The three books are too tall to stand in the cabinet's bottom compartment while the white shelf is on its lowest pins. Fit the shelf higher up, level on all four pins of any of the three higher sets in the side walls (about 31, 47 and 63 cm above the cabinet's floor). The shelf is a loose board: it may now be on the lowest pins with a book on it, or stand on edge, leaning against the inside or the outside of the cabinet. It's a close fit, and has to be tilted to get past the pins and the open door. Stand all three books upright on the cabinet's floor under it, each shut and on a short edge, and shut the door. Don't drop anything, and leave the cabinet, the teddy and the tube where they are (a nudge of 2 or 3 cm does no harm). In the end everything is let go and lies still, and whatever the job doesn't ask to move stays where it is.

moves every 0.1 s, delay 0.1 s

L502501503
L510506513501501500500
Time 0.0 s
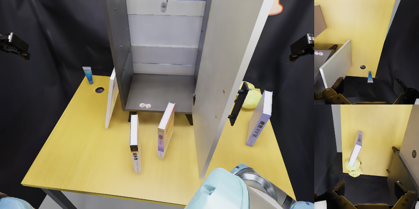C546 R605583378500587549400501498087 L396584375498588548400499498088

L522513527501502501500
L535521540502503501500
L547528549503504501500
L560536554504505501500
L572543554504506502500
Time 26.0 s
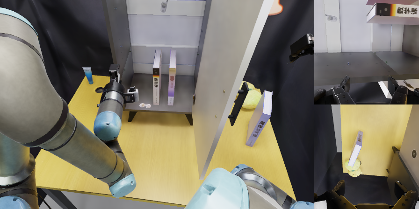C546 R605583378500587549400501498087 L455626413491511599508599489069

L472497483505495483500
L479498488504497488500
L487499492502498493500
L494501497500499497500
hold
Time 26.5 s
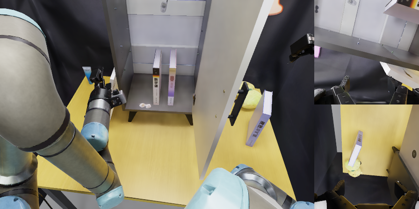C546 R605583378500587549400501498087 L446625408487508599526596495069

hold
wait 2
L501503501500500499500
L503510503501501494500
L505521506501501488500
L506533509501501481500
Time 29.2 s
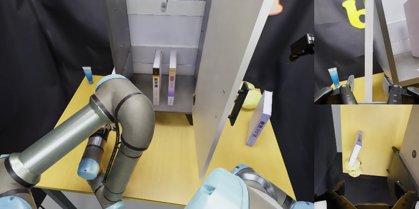C546 R605583378500587549400501498087 L438682414502505600597525497041

L501499517
L501499517
L501499517
L501499513
L501499513500500500488
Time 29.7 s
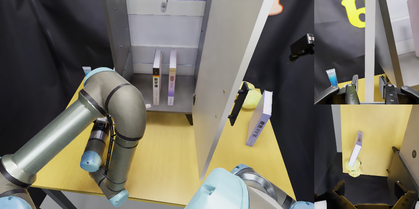C546 R605583378500587549400501498087 L438682421502505600597525497040

L501499512500500500488
L502499514500500500488
L502499512
L501499512
L501499510
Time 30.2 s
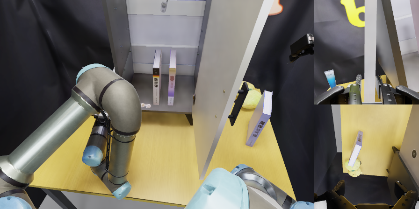C546 R605583378500587549400501498087 L439682426502505600597525497028

L501499509
L501499508
L500498508
L501498507
L501499507
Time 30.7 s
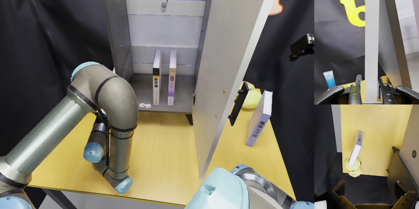C546 R605583378500587549400501498087 L439682430502505600597525497028

L501499506
L500499505
L501499504
L501499504
L501499504
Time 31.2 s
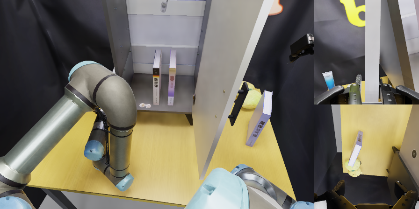C546 R605583378500587549400501498087 L439682432502505600597525497028

L500498504
L501499503
L501499503
L501499503
L500499504
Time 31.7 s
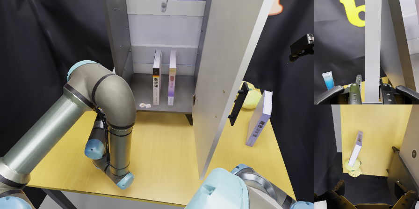C546 R605583378500587549400501498087 L439682433502505600597525497028

L500499504
L501499503
L501499502500500500495
L501499502500500500495
L501499503500500500495
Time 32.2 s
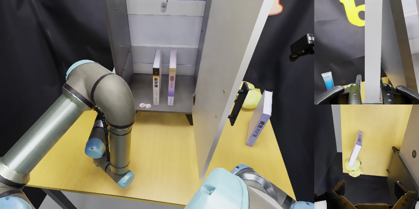C546 R605583378500587549400501498087 L439682434502506600597525497024

L500498504
L500498503
L500498502500500500476
L501499501500500500476
L501499501500500500477
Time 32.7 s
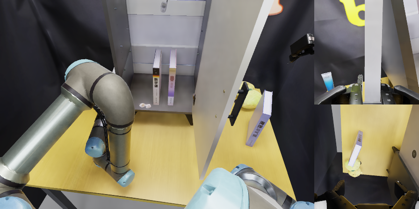C546 R605583378500587549400501498087 L439682435502506600597525497017

L501499500501500500483
L500499500501500500483
L500499500501500500483
hold
hold
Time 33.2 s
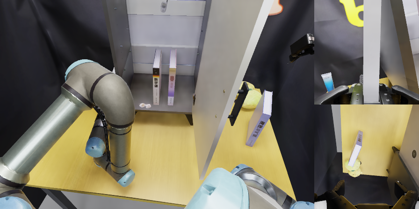C546 R605583378500587549400501498087 L439682435502505600597525497017

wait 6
L499494499500500499490
L498488498500500498490
L498483497500500497490
L498483497500500497490
L498483497
L498482497499500497490
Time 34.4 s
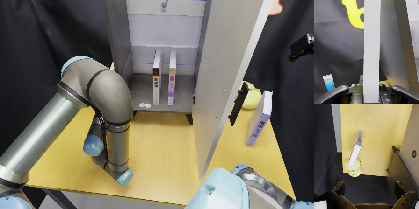C546 R605583378500587549400501498087 L438676434502505600598522497017

L498482497
L499485498
L498486496
L497486494500500499490
L495484492499501499490
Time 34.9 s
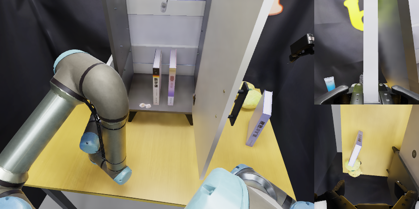C546 R605583378500587549400501498087 L437669432502506600598520497017

L496484493
L496485493
L496484493499501500490
L496486494
L494488494497502501490
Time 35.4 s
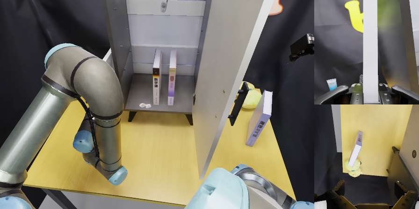C546 R605583378500587549400501498087 L435663429504508600598520495017

L491491493496503502490
L488491492494504503490
L488491492494504503490
L488491493494504503490
L492493495496503502490
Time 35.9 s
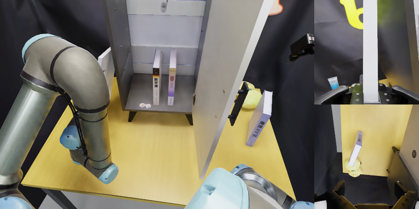C546 R605583378500587549400501498087 L430660425509517598597523487017

L492494495496503502490
L491494493495503503490
L486492491493504504490
L488492491493504504490
L489493492494503503490
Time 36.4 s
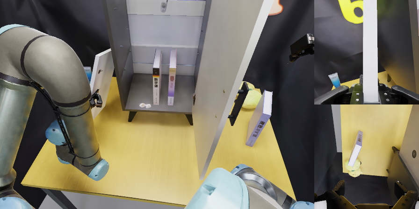C546 R605583378500587549400501498087 L425658422513527595594526480017

L490494492495503503490
L489495491494504503490
L488494490493504504490
L488494489493504504490
L489494491495503503490
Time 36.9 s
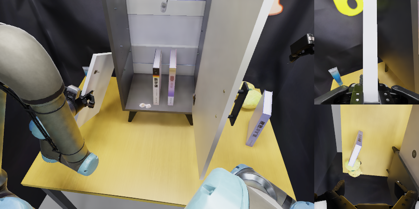C546 R605583378500587549400501498087 L421657418516538591591529471017

L489496490495504503490
L490496490494504503490
L489496488493504503490
L489496488493504503490
L489497489494504503490
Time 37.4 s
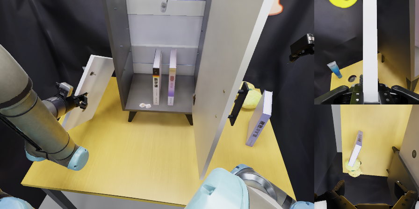C546 R605583378500587549400501498087 L415656412520549585588529462017

L490496489495504503490
L491496488495503503490
L491496487494504503490
L490497487494504503490
L490496487495504503490
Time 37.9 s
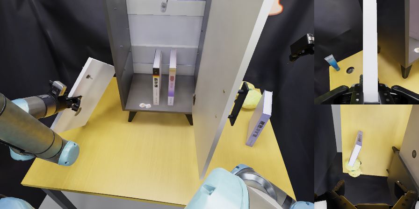C546 R605583378500587549400501498087 L411655407523558579584529454017

L493496490496503502490
L494495490497502502490
L494494489497502502490
L494492487497503503490
L494492486496503502490
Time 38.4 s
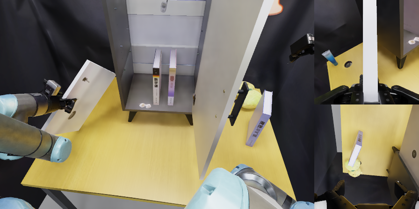C546 R605583378500587549400501498087 L408653401523563574581529449017

L494492486496503502490
L493492486496503502490
L493493487497503502490
L495494491498502501490
L497493492499502501490
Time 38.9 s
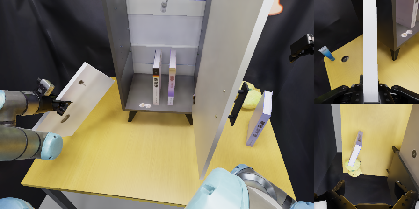C546 R605583378500587549400501498087 L405651395525568569578528444017

L498494491498502501490
L498493491
L498494492499502501490
L498494493
L498495493499502501490
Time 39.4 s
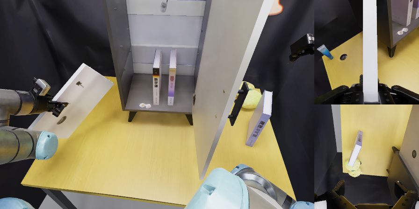C546 R605583378500587549400501498087 L404649391525571566576528441017

L499495494
L499496494499501501490
L499495495
L499497495
L499497496499501501490
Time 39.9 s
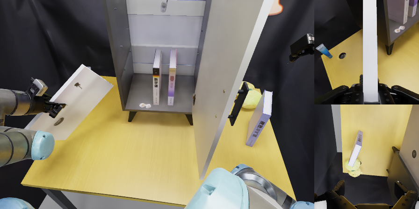C546 R605583378500587549400501498087 L404648388525572565575528440017

L499497496
L499496497
L500496498
L500498498
L500498497
